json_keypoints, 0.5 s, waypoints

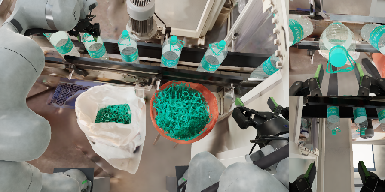R 239 -361 531, 83 -3 -56, 2 100 -2, 88. L 626 202 311, 7 -2 -100, -5 -100 2, 68. Camera 50 -33 1084, 35 -2 -94, -2 -100 1
{"right": {"points": [139.8, -357.4, 598.2, 238.1, -414.6, 532.2, 240.3, -307.0, 529.9]}, "left": {"points": [618.0, 204.2, 430.4, 624.4, 157.7, 311.5, 628.5, 245.7, 309.9]}}

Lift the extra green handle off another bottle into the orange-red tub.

{"right": {"points": [139.8, -357.4, 598.2, 238.1, -414.6, 532.2, 240.3, -307.0, 530.0]}, "left": {"points": [618.2, 203.5, 436.2, 625.2, 170.7, 316.9, 628.2, 233.0, 316.2]}}
